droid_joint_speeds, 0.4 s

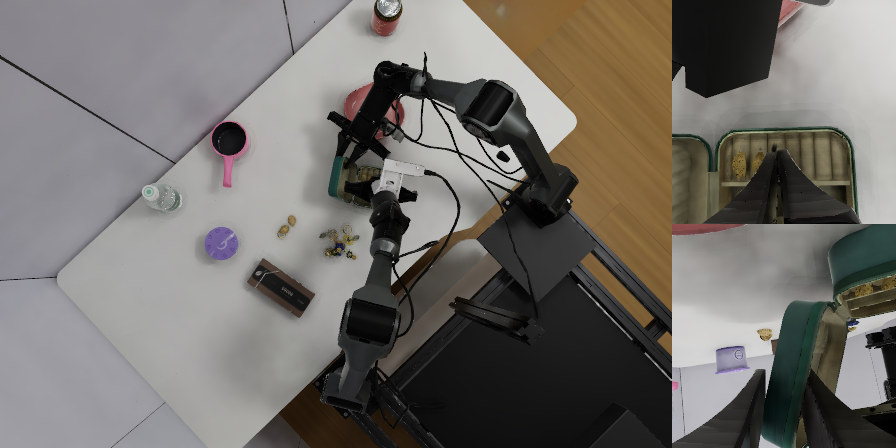R joints 12 132 -85 63 70 62, 366 -43 76, -21 82 -53, -98 -14 17, 23. L joints -57 120 -69 35 20 -35, 284 -73 42, 39 -30 -87, -77 -62 -13, 2. Camera 216 134 1436, 4 -5 -100, -69 -72 0

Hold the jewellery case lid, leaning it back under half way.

[0.00, 0.00, 0.00, 0.00, 0.00, 0.00, 0.80, -0.01, 0.00, -0.01, 0.00, 0.01, 0.00, 1.00]
